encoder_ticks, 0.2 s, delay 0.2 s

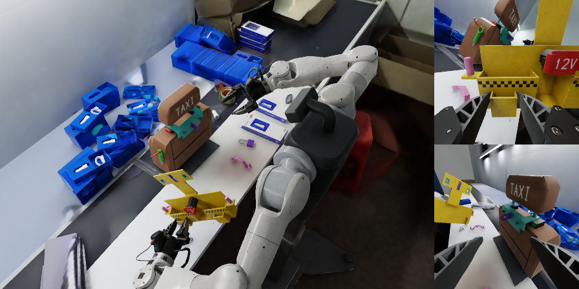R joints -19 3 3 -125 72 3 25, 385 -140 282, 48 81 -33, 86 -51 1, 82. L joints 107 -22 -81 -70 -69 1 -86, 296 321 122, 27 -95 -14, -77 -31 55, 42. Camera -124 705 1227, 36 -53 -77, -83 -56 0
1833,2082,2088,631,2862,2079,2337,82,3265,1798,1131,1250,1259,2061,1068,42

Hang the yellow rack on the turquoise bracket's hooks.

1833,2082,2088,631,2862,2079,2337,82,3432,1782,1083,960,1302,1958,1428,0
